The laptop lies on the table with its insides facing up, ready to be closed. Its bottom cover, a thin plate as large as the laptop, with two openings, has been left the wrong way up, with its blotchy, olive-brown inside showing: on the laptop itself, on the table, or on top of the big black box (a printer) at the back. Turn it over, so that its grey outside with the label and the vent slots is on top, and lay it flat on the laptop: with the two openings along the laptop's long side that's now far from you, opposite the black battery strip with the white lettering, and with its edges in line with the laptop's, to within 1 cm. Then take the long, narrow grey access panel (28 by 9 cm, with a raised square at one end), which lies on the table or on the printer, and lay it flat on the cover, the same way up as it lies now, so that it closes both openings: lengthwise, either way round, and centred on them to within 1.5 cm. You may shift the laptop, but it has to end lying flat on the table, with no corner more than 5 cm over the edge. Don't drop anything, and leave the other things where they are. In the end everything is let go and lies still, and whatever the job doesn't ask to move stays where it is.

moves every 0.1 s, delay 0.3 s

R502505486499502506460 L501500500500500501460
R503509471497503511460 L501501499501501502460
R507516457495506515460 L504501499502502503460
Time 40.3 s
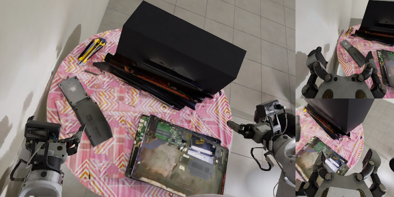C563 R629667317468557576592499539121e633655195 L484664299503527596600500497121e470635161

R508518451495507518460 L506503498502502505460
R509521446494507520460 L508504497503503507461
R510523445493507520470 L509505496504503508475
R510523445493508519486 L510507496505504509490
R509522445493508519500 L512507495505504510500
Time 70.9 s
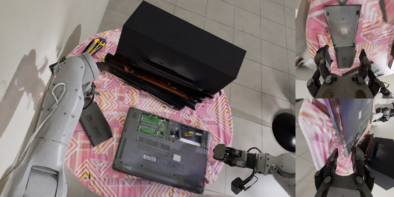C563 R625709291421556525451418529042e678624214 L495711333504599510582491557088e480646249

L502498502
L502498502
L502498502
L502499501
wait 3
L500502501499500500500
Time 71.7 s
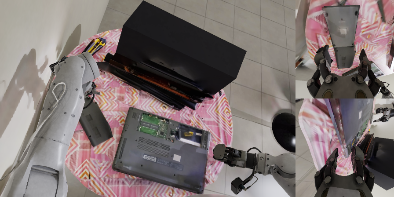C563 R625710290421556525451418529042e678624214 L496711333504599510582491556088e480646249

L499504501
L498505502
L498505501500500499500
L499506501
L500507500
L501507499
L500507499
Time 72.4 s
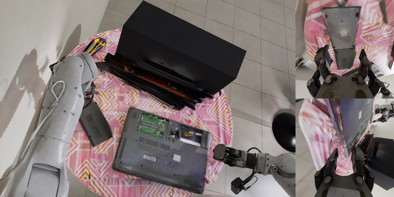C563 R625710290421556525451418529042e678624214 L495713334505599509582491556088e480645250

L500508499e497498502
L500508499e497498502
L497507499
L497507500
L500500500
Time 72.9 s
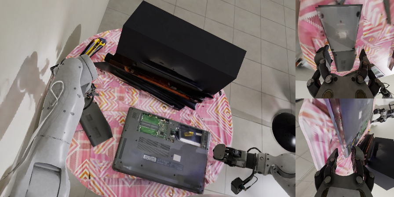C563 R625710290421556525451418529042e678624214 L496716334506599509582490556088e481645250

L500500500500500500500
hold
hold
hold
hold
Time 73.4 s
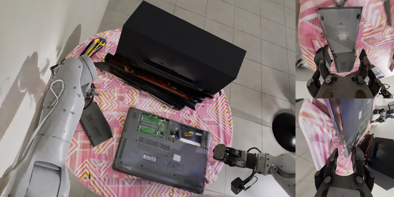C563 R625710290421556525451418529042e678624214 L496717335505599510582490556089e481645251

L498500499500500500472
L497499498500500500472
L498500498500500500481
L499502497499500500491
L500495498499502500492
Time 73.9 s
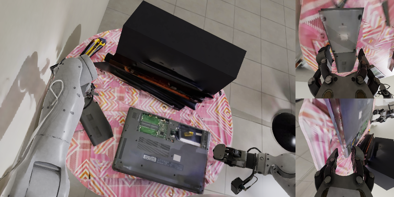C563 R625710290421556525451418529042e678624214 L495716335505599511582489556075e481645251

L501487498499503500492
L503480503500508501495
L505477506501512501500
L505480507502513501500
L504485506501512501500e488489509
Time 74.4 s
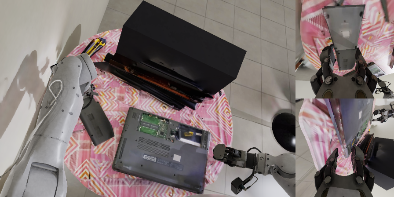C563 R625710290421556525451418529042e678624214 L496713334507599509584489553061e479645251

L502492503500507500500e490491507
L497496503
hold
hold
hold
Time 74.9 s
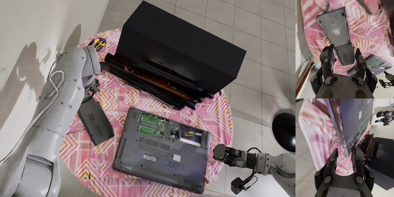C563 R625710290421556525451418529042e678624214 L499706336508599509592489537061e475641254

L498503499500497501529
L498506499499494501529
L498508498499493500519
L499507498499493500500
L499505498499495500500e495497501
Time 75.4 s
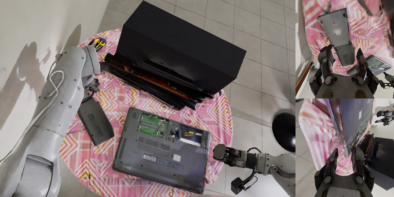C563 R625710290421556525451418529042e678624214 L498707336507599509591490540078e475641254

L500506498499496500500e495497502
L495506499499495501500
L497507498498493500500
L498507498498493500500
L500505499499495500500
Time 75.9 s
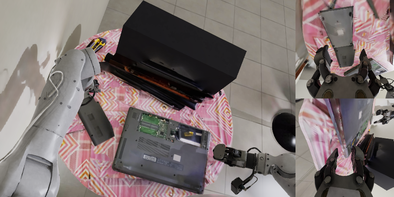C563 R625710290421556525451418529042e678624214 L497710336507599508587490549089e475641254

L501505500
L501507500
L501507499
L501507499
L501508499
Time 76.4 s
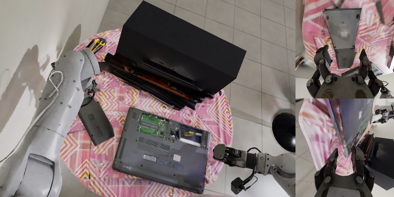C563 R625710290421556525451418529042e678624214 L496712335505600507583491556089e476641254

L501507499e497499500
L501506499e497499500
L498505500
L499505500
L501505500
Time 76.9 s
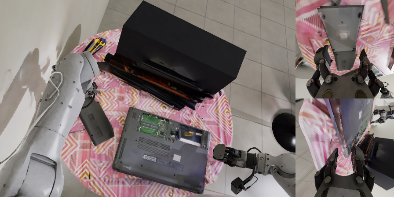C563 R625710290421556525451418529042e678624214 L497716335506600507582491556089e477641254

L502505500
L501507498
L500500500
L500500500500500500500
hold
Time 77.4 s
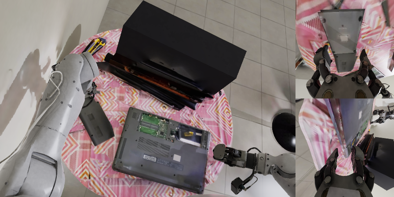C563 R625710290421556525451418529042e678624214 L496717336506600508582491556091e477641255

hold
hold
hold
L500502499498500502500
L500503499497500505500
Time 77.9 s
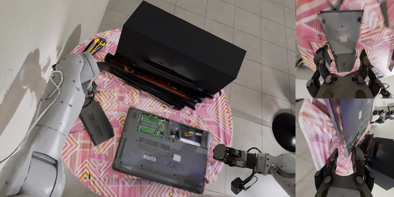C563 R625710290421556525451418529042e678624214 L497717336506600508583491556091e478641255

L500502499498500504500
hold
hold
hold
L500500500499500500470
L500500500500500500470
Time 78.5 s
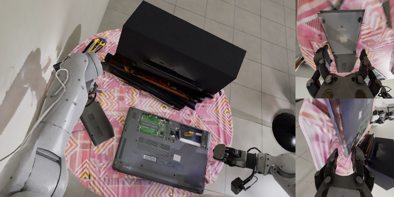C563 R625710290421556525451418529042e678624214 L496718336502600506583495556091e479640257

L501501499500500500480
L501503498500500500488
L501503498499500500488
L501503498499500500488
L500503498
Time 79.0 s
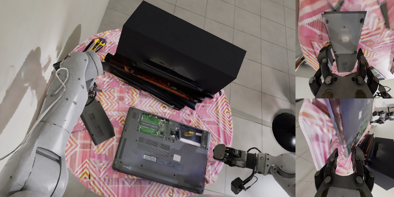C563 R625710290421556525451418529042e678624214 L496717337502600506583495556073e479639257

L500503498
L501503498
L501503498
L500503498
L500503498
L501503498
L501503498
L501495498500502500490
L501487498
L502480502500508500490
L503476505500513500500
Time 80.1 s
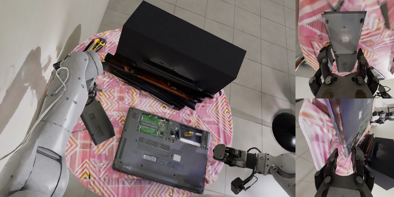C563 R625710290421556525451418529042e678624214 L496717337502600505583496556073e479639257

L504477508501513500500
L503481508502512501500
L502490504501507501500
L500495503e495495503
L499498502e495496502
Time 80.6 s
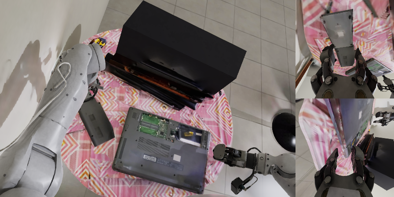C563 R625710290421556525451418529042e678624214 L499708337503600504591495541061e476637259

L497498502
L498499502
L499499502
L500499501
L500498502
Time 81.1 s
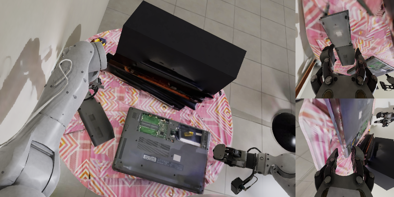C563 R625710290421556525451418529042e678624214 L499707337503600504593496537061e475635260

L500498502
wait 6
L500502498500497500533
L500505496499495501533
L500507495498494501522
L500507495498495501505
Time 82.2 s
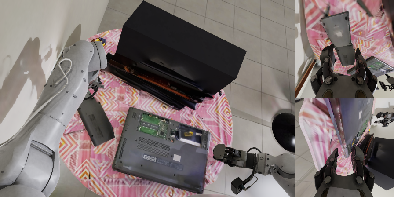C563 R625710290421556525451418529042e678624214 L499706338503600505592496538066e475635260

L501508495498495501500
L501508495498495501500e499498501
L501508495498495501500e498498501
L498504498499497501500
L498505498500498501500
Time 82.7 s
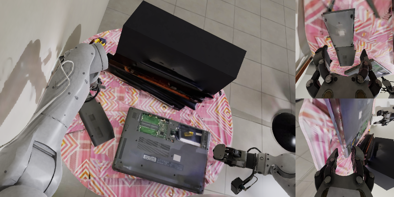C563 R625710290421556525451418529042e678624214 L499709336501600502588498547093e476636260

L500506498500497501500
L500508497499497500500
L501507497
L501508498
L502509498
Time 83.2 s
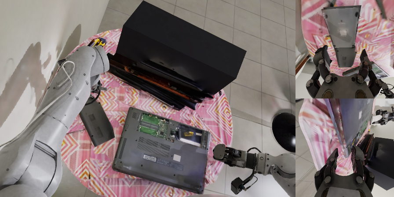C563 R625710290421556525451418529042e678624214 L499712335499600501585500552093e476635260

L502507498
L502506498e501498502
L502507499e501498503
L498507500
L498506500
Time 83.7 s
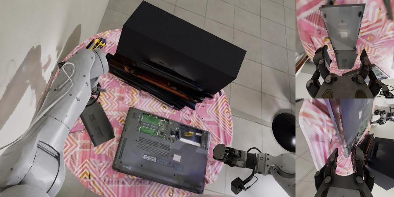C563 R625710290421556525451418529042e678624214 L499715334500600500585500553093e477636260

L502505500
L502505500
L502505499
L501505499
L500500500
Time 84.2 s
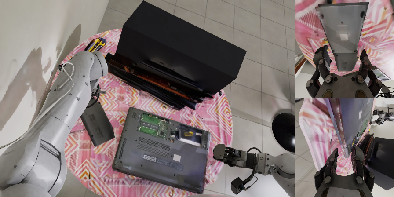C563 R625710290421556525451418529042e678624214 L498718334499600500585500553093e478636260

L500500500
hold
hold
hold
hold
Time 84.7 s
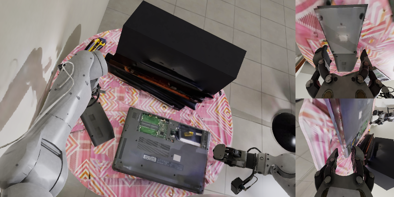C563 R625710290421556525451418529042e678624214 L498718335500600500585500553094e478635261

L501500499501500500469
L501499499501500500469
L500501498500500500479
L499503497499500500489
L498503497499500500489
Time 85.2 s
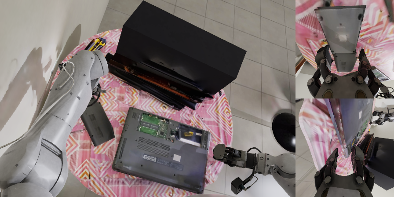C563 R625710290421556525451418529042e678624214 L499718336500600502585499553079e478635261

L498503497499500500489
L498503497
L499503497
L499503497
L498503497
L498503497
L498503497
L499501498
L499499498
L498497498
L498495499
L498494500
L498493501500499501491
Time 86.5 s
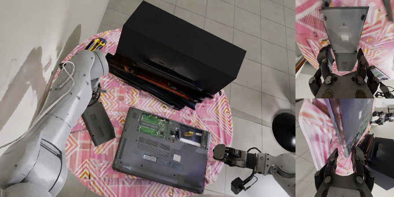C563 R625710290421556525451418529042e678624214 L499717335500600501585499552074e478635261

L498495501500499501494
L498498501
L497499500
L497499500
L498500500
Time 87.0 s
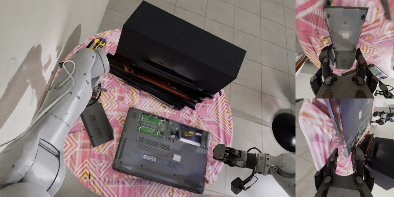C563 R625710290421556525451418529042e678624214 L499715335500600501585500553065e477635261

L498501500
L498500500
L498500500
L498500500
L498500500
L498500500
L498500500
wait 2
L500500497503504494526
L501498495505507489526
L500503494503504492517
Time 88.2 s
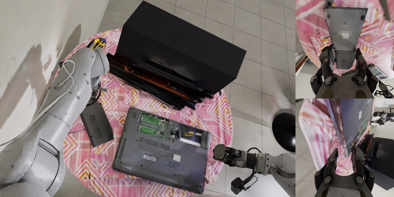C563 R625710290421556525451418529042e678624214 L499715335500600501585500553063e476635260

L501506498501501497500
L503506499
L504505500
L504505499
L504504499
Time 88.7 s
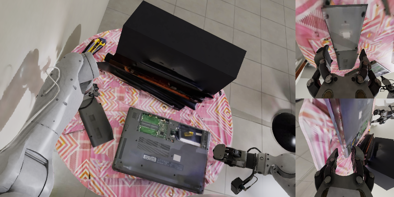C563 R625710290421556525451418529042e678624214 L498716334508600505587490547088e472638256

L503504499
L503505499
L500500500
L500500500
hold
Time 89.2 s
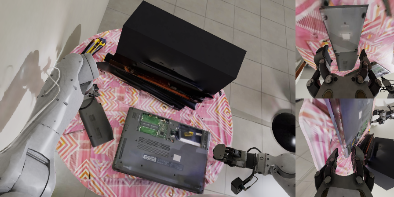C563 R625710290421556525451418529042e678624214 L499717335509599506587489547090e473638256

hold
L502501499
L502501499
L504500499500500500471
L505500498500500501471
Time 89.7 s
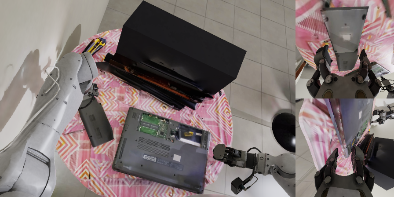C563 R625710290421556525451418529042e678624214 L498717335509599505587490548089e473638256

L505501498500500500481
L504502497500501500491
L504502497500501500491
L503502497499500500491
L502503497
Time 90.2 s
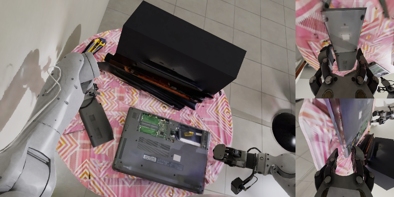C563 R625710290421556525451418529042e678624214 L499716335508599506587490548070e473638256

L502503497
L502503497
L502503497
L501503497
L502503497
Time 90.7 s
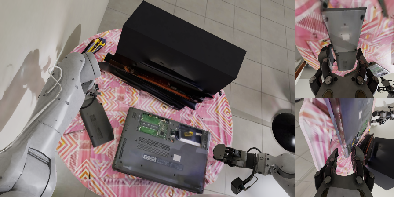C563 R625710290421556525451418529042e678624214 L499716335508599506587490548070e474638256

L502503497e512510494
L502503497e524517490
L503503497e531518488
L503504496e533515490
L503504496e532511492
L503504496
L503504496
L502504496499500499504
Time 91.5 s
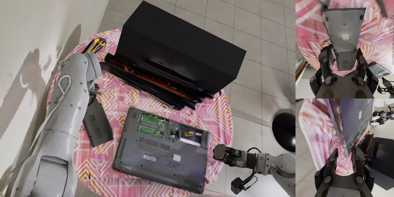C563 R625710290421556525451418529042e678624214 L499716335506600506588491546068e485644254

L502504496
L502504496
L502504496
L502504496
L502504496
L503506496498501504514
L503509496496502509500
L502508494498505508496
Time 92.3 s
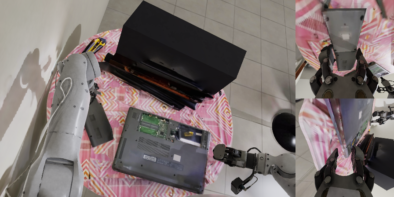C563 R625710290421556525451418529042e678624214 L499716336507600507587490548067e489645253

L502503494502507504490
L501502490504510502493
L501503486504512502495
L501503484505513502495
L501503483505513502500e480513475
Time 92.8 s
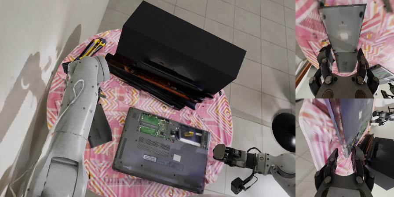C563 R625710290421556525451418529042e678624214 L499717334498600506591499541074e490645252

L501504483506514501507e477511476
L501504483506515502500
L502504483505513501500
L502503484504512500500
L502503486504511500500
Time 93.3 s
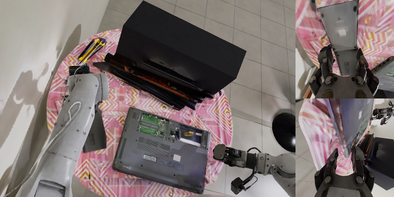C563 R625710290421556525451418529042e678624214 L500717329497598518598499518070e483651241

L501503487504509500500
L501503491502505500500e487500491
L500503494e491498498
L500502496
L500503497
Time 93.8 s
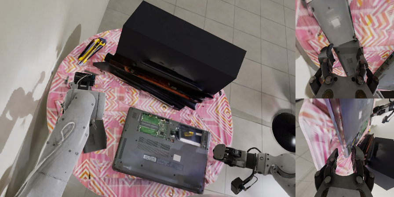C563 R625710290421556525451418529042e678624214 L501717324500596528600500499070e478654232

L500503497
L500503497
L500503497
L500503497
L500499503499499500535
L500495508499498500535
L498494520500496500524
L496496529502494500506
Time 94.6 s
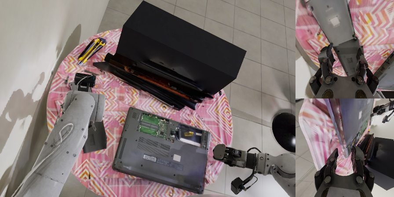C563 R625710290421556525451418529042e678624214 L501717323500596528600500499075e476653232

L493500533502492500500
L493503533502492499500e508489527
L494503531502493499500e507488525
L495503526501495500500
L506501516501500500500
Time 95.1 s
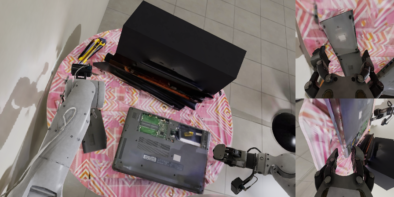C563 R625710290421556525451418529042e678624214 L498717334497596528600500508104e479651240

L514499509501504500500
L519499504500509499500
L520499503500513499500
L520499502500516500500
L521500500500517500500
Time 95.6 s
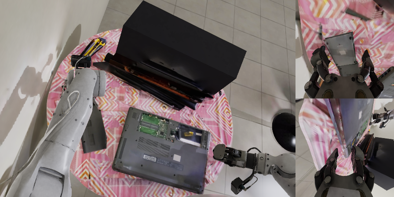C563 R625710290421556525451418529042e678624214 L498718343497595530600501509104e482647248

L521500499500518499500
L520501497500518499500
L518502495499517500500
L518502494499517500500
L518502492499517500500
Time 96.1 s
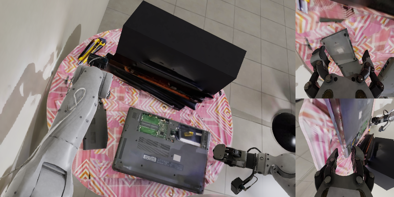C563 R625710290421556525451418529042e678624214 L508718344506595530598501480105e482645251

L517502491499517499500
L514502491499515499500
L512503492499512500500
L508503494499506500500
L504503496
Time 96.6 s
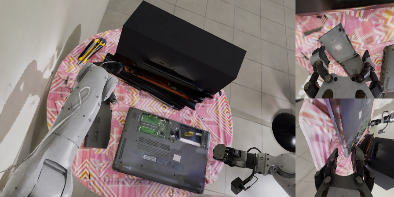C563 R625710290421556525451418529042e678624214 L516717343514595527587501451106e482644252

L503503496
L503503496
L503503496
L503503496
L503503496
L503503496
L501501502499499499479
L499499508499497499479
L500499505499498499485
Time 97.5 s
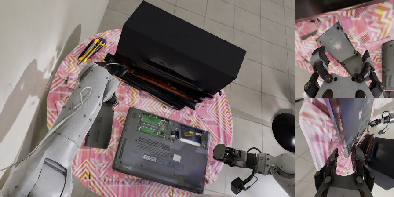C563 R625710290421556525451418529042e678624214 L518717342516595526583501445106e481644253

L500501501499499499494
L497502501499499499495
L493502501499498499495
L491502499499498500505
L490502498
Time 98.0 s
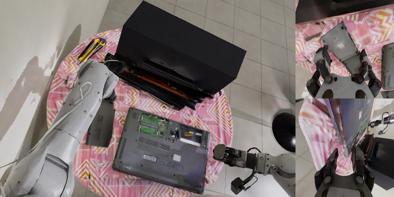C563 R625710290421556525451418529042e678624214 L517716344516595526585500447090e482643254

L492502498
L492503497
L491502497
L491502498
L495502499
